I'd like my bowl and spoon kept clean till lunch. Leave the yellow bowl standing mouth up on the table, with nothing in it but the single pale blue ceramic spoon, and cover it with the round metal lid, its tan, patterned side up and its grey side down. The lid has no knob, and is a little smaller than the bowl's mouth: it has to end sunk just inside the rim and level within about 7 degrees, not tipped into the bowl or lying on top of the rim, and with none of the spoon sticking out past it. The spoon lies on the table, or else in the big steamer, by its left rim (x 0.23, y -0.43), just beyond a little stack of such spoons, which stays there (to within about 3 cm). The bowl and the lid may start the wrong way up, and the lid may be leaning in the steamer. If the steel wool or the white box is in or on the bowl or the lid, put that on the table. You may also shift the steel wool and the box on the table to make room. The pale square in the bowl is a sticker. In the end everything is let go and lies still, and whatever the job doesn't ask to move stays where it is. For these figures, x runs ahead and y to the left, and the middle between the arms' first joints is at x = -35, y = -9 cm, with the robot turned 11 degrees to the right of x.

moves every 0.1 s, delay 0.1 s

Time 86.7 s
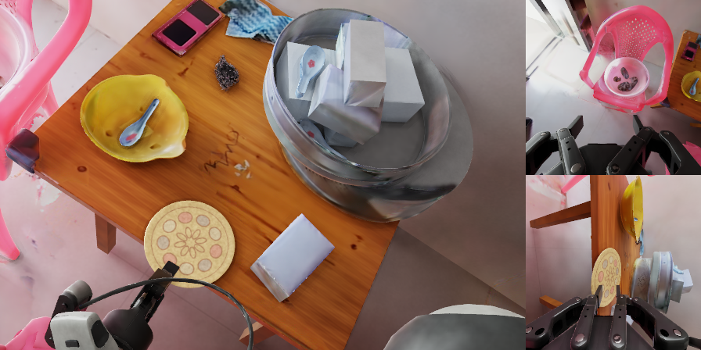C560 R517697301542542580519409537028e555568237 L369616340502590544600500495088e382565192

R498502495503501498500
R498503495503501498500
R497503493503501498500
R497503492503500498500
R498502494
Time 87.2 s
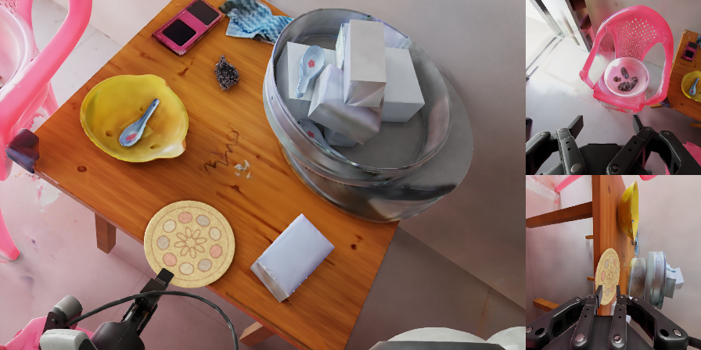C560 R515697298543535583516406531028e551572234 L369616340502590544600500495088e382565192

R499502497
hold
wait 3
R501503499502501498500
R500505499504501497500
R499512498509500495500
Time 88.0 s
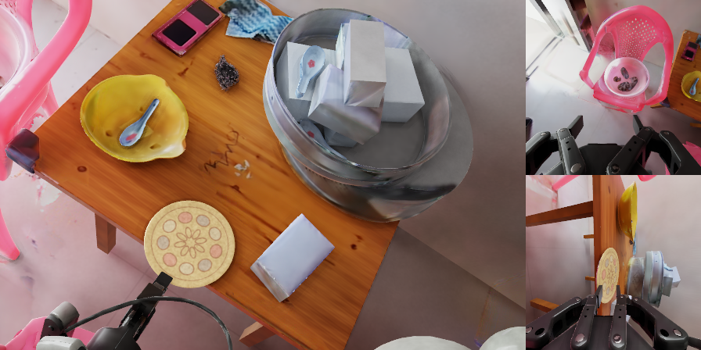C560 R515698298545532584514405528028e549576232 L369616340502590544600500495088e382565192

R498514498513500493500
R498516497516500492500
R496515498515500493500
R497510499510500495500
R498505500506500497500
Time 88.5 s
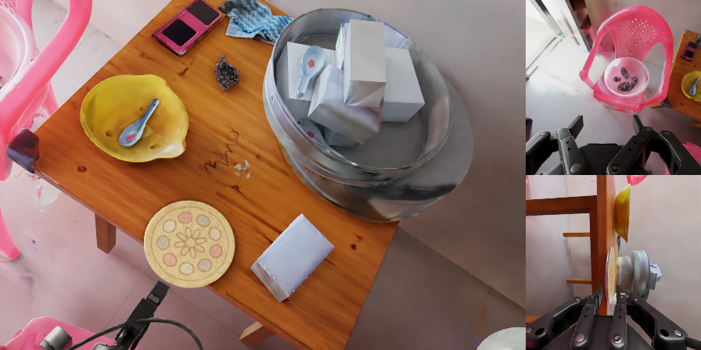C560 R515705296547506588502400506028e541595226 L369616340502590544600500495088e382565192

R500501503
R502500505
R505501510
R507502514
R508502516
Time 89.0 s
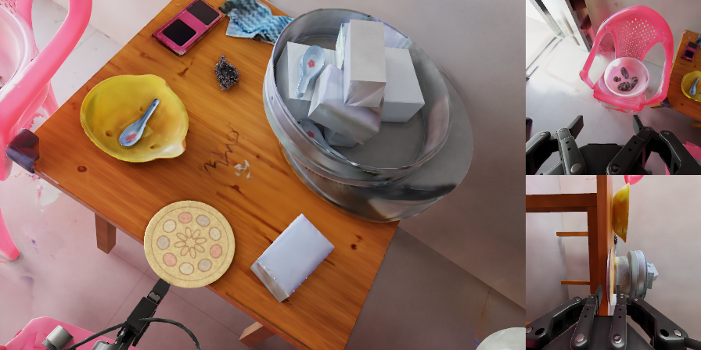C560 R516706299547502588500400502028e540600225 L369616340502590544600500495088e382565192

R507501516
R505500511
R503500507
R501500503
hold
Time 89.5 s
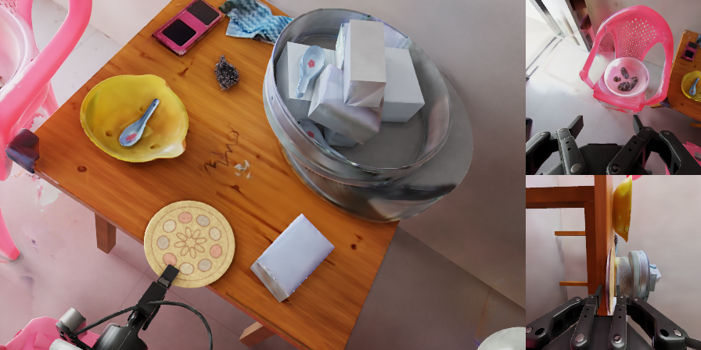C560 R519707305547502588500400502028e540599227 L369616340502590544600500495088e382565192

R500500501500500500472
R500500501500500500472
R500500501500500500476
R500500500500500500486
R500500500500500500491
